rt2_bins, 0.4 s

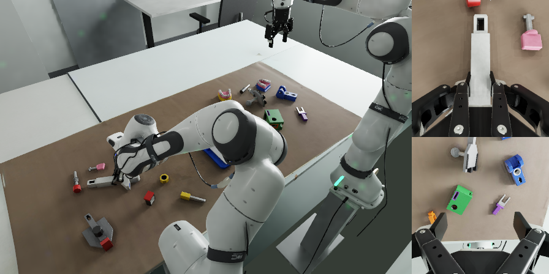R 538 -416 350, -11 -3 -99, -3 -100 3, 87. L 534 458 20, 21 44 -87, 90 -44 0, 29. Camera -175 522 868, 57 -42 -70, -59 -81 0

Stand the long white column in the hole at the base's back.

0 128 128 128 128 128 128 1 128 125 163 120 127 129 254
